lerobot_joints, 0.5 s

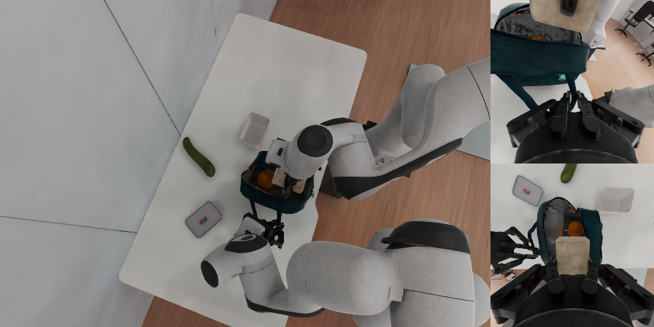R joints 8 -24 38 -148 17 128 -11, 289 48 228, 2 -1 -100, -1 -100 1, 53. L joints 0 -4 11 -154 -32 112 86, 276 189 126, -40 -59 -70, -92 24 32, 14. Camera 339 310 1171, 10 -26 -96, -94 -34 0
{"right_j1.pos": 8.3, "right_j2.pos": -23.9, "right_j3.pos": 37.7, "right_j4.pos": -147.9, "right_j5.pos": 17.0, "right_j6.pos": 127.9, "right_j7.pos": -11.4, "right_grip.pos": 62, "left_j1.pos": 0.1, "left_j2.pos": -3.9, "left_j3.pos": 10.7, "left_j4.pos": -154.1, "left_j5.pos": -32.1, "left_j6.pos": 111.5, "left_j7.pos": 85.5, "left_grip.pos": 17}

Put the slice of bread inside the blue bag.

{"right_j1.pos": 6.2, "right_j2.pos": -11.2, "right_j3.pos": 43.3, "right_j4.pos": -155.0, "right_j5.pos": 13.8, "right_j6.pos": 146.3, "right_j7.pos": -5.8, "right_grip.pos": 15, "left_j1.pos": 0.1, "left_j2.pos": -3.9, "left_j3.pos": 10.7, "left_j4.pos": -154.1, "left_j5.pos": -32.1, "left_j6.pos": 111.5, "left_j7.pos": 85.5, "left_grip.pos": 0}
